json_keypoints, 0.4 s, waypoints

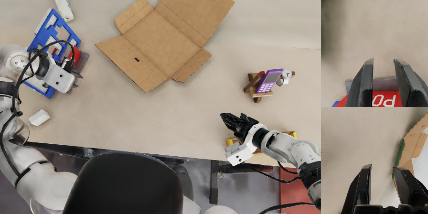R 266 -169 69, 46 62 -64, 24 61 76, 27. L 298 267 72, 15 -46 -87, -87 36 -34, 24. Camera 83 -21 684, 29 6 -96, 19 -98 0
{"right": {"points": [211.0, -243.5, 145.6, 260.4, -183.7, 51.1, 271.4, -155.1, 86.5]}, "left": {"points": [279.4, 322.3, 176.8, 278.7, 274.8, 64.4, 316.7, 259.3, 79.2]}}

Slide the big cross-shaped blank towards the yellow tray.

{"right": {"points": [201.0, -148.6, 116.8, 263.6, -70.6, 46.3, 282.6, -61.5, 89.7]}, "left": {"points": [279.7, 322.4, 176.7, 278.4, 275.0, 64.3, 317.0, 259.1, 79.3]}}
